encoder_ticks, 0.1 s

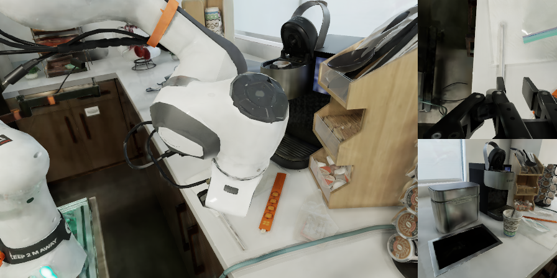R joints 33 -8 -66 -141 25 125 38, 394 -153 93, 8 47 -88, 100 1 9, 28. Camera 204 -545 500, 34 80 -50, 90 -43 -9
2418,1962,1294,440,2327,3468,2481,28

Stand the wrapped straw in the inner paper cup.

2379,2216,1287,560,2506,3305,2351,28
